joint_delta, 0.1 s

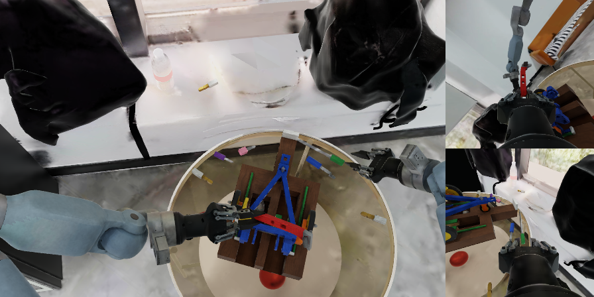R joints -154 -58 95 48 64 3 -47, 683 -125 119, 24 65 -72, 96 -24 10, 30. L joints -46 -23 120 -124 -9 -16 -33, 397 39 271, 53 -84 -12, -57 -25 -78, 19. Camera 129 17 1232, 37 15 -92, 39 -92 0

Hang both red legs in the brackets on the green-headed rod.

R495495501490506497498501 L500500500500500500500481
